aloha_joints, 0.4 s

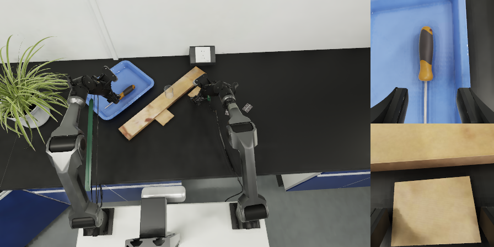R joints 6 150 -123 35 43 -57, 596 -149 17, 47 43 -77, 68 -73 1, 77. L joints 2 126 -109 -19 52 60, 545 262 129, 48 -23 -85, -71 -67 -22, 46. Camera -83 -50 968, 47 -2 -88, -4 -100 0
[0.040, 2.198, -1.895, -0.330, 0.914, 1.048, 0.47, 0.100, 2.617, -2.154, 0.610, 0.746, -0.994, 0.80]

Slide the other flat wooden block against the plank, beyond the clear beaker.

[0.040, 2.198, -1.895, -0.330, 0.914, 1.048, 0.48, 0.120, 2.627, -2.173, 0.641, 0.792, -0.996, 0.69]
